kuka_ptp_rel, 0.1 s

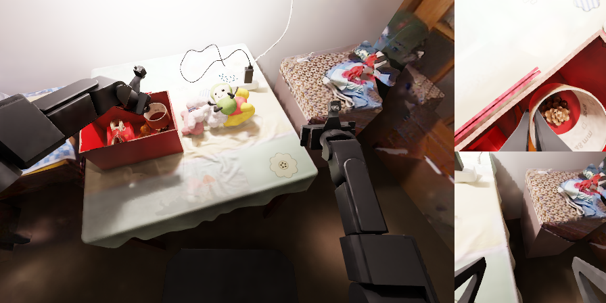R joints -6 9 0 -87 0 0 35, 609 -272 110, 84 -9 -53, -1 -99 16, 99. L joints 48 -36 -64 54 62 -5 -44, 691 303 93, 42 -16 -89, -34 -94 1, 6. Torso joints 34. Base. Camera 217 24 621, 50 0 -86, 1 -100 1

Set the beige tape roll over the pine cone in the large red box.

L: PTP_REL {A1 0.00, A2 0.56, A3 -0.22, A4 -1.18, A5 -0.07, A6 -0.49, A7 0.85}
L: GRIP(0.0)
